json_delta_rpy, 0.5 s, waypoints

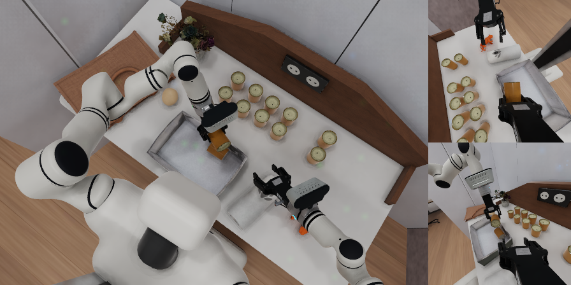R 298 -80 189, 29 76 -59, 86 -47 -19, 59. L 319 116 146, -5 -31 -95, -91 41 -8, 48. Camera 76 -66 1118, 22 17 -96, 59 -81 -1

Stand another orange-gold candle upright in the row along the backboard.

{"right": {"position": {"x": -0.8, "y": 3.4, "z": 0.3}, "rotation": {"roll": 10.4, "pitch": 1.7, "yaw": -6.0}, "grip": 0.97}, "left": {"position": {"x": 26.4, "y": -54.4, "z": 39.3}, "rotation": {"roll": -4.1, "pitch": -0.7, "yaw": 2.6}, "grip": 0.60}}
